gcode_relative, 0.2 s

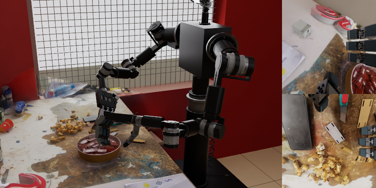R 520 -146 40, 30 -39 -87, -68 -73 9, 114, tips -113 -41 144, -160 -171 125, -135 -194 130, -108 -212 122. L 580 375 150, 25 32 -92, 96 -21 19, 58, tips -112 60 135, -120 128 137, -94 145 136, -70 163 128. Camera 938 1678 887, -32 -88 -34, -94 34 0

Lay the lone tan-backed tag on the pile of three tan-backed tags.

T1 G91 G1 X-11.6 Y-1.1 Z-0.1 A0.1 B0.0 C-0.4 S114.0
T2 G91 G1 X0.0 Y0.0 Z0.0 A0.0 B0.0 C0.0 S57.2
